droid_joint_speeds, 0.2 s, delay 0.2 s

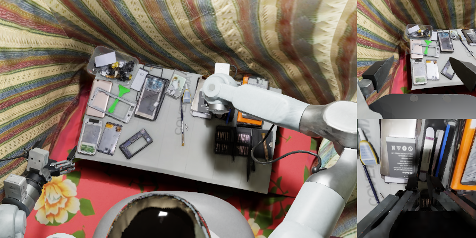R joints 19 58 -82 89 148 -17 59, 475 -137 64, 13 -7 -99, -7 -100 6, 15. L joints 121 -66 -70 -135 -34 26 24, 299 338 247, 78 -20 -59, -25 -97 1, 92. Camera 116 -24 1369, 23 2 -97, 3 -100 -1

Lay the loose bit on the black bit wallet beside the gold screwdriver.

[-0.03, 0.18, 0.04, 0.00, 0.01, -0.30, -0.01, 0.84, 0.00, 0.00, 0.00, 0.00, 0.00, 0.00, 0.00, 0.00]
